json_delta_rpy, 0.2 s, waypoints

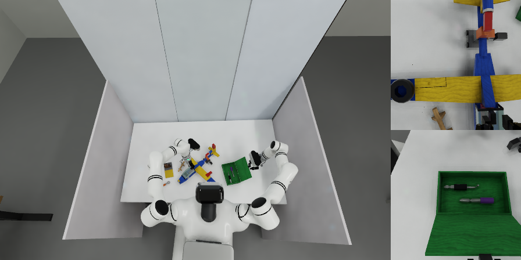R 346 -325 115, -5 25 -97, 98 21 1, 28. L 346 100 112, -13 -12 -98, -74 -65 18, 23. Camera -90 41 1522, 46 2 -89, 0 -100 -2

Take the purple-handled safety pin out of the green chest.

{"right": {"position": {"x": 0.0, "y": 1.9, "z": 0.6}, "rotation": {"roll": -0.1, "pitch": 0.3, "yaw": 0.0}, "grip": 0.50}, "left": {"position": {"x": 0.0, "y": 0.1, "z": -0.1}, "rotation": {"roll": 0.1, "pitch": 0.0, "yaw": 0.1}, "grip": 0.39}}
